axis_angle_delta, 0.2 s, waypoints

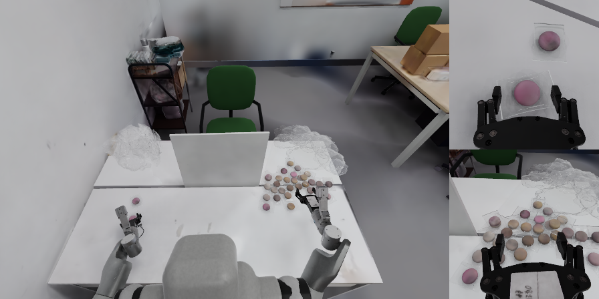R 422 -445 228, 96 0 -28, 1 -100 3, 70. L 409 446 48, 73 40 -56, 48 -88 0, 67. Camera -73 -46 1124, 66 -2 -75, -5 -100 -2

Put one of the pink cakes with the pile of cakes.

right position: 0.0 0.0 0.0; rotation: 0.02 0.08 1.00 0.8
left position: 0.6 0.4 -0.5; rotation: -0.78 0.46 0.43 1.3; gripper: 6.8
